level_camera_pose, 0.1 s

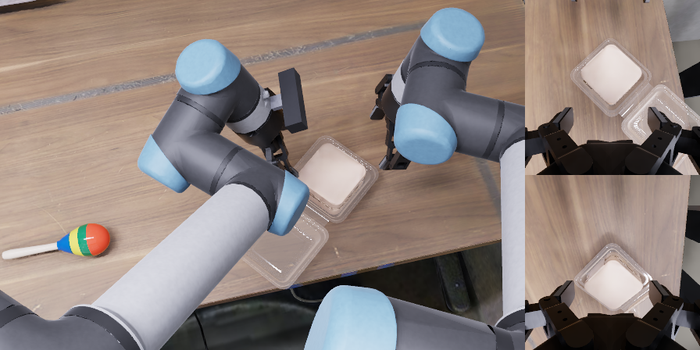R 196 970 507, -16 99 -1, 10 0 -100, 85. L 43 976 491, 41 91 4, 10 -1 -99, 85. Camera 1138, 0 91 42, 100 0 0
R549743377484599499510500400085 L511744373541591504510499401085

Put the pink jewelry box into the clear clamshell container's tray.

done
